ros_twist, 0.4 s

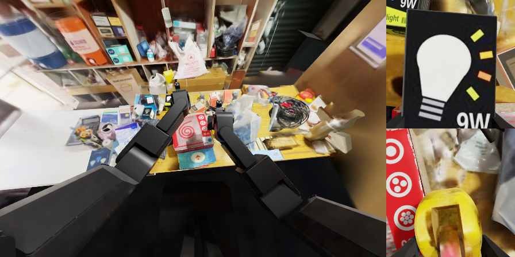R 529 -92 123, 42 -4 -91, -4 -100 3, 52. L 652 104 125, 44 9 -89, 21 -98 0, 53. Base. Camera 220 27 617, 50 0 -86, 0 -100 0

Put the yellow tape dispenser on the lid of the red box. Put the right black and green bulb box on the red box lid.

right_twist: {linear: {x: -0.012, y: 0.079, z: 0.008}, angular: {x: 0.00, y: -0.01, z: 0.26}}
right_gripper: {position: 0.011}
left_twist: {linear: {x: -0.132, y: 0.010, z: 0.009}, angular: {x: 0.01, y: -0.02, z: -0.04}}
left_gripper: {position: 0.013}
cmd_vel: {linear: {x: 0.000, y: 0.000}, angular: {z: 0.000}}
